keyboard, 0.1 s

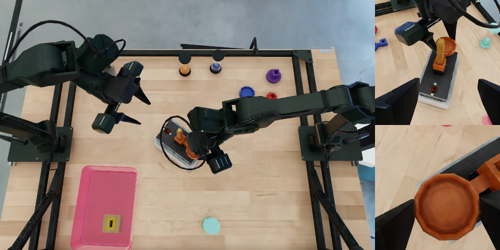R 25 777 177, -48 86 -18, -39 -2 92, 56. L -121 632 240, 66 70 -27, -37 0 -93, 55. Camera 932, -1 95 31, 100 1 0

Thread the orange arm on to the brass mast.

R> f1 x41
